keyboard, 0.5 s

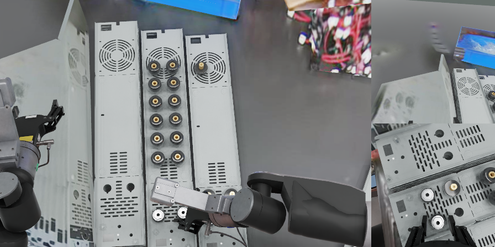R -6 1041 169, -48 87 13, 28 1 96, 36. L -294 892 344, -10 59 80, 99 -1 13, 70. Camera 1097, 0 94 33, 100 0 0

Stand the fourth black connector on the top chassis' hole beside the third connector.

R> d17 r28 w126 i1 e11 j2 x1
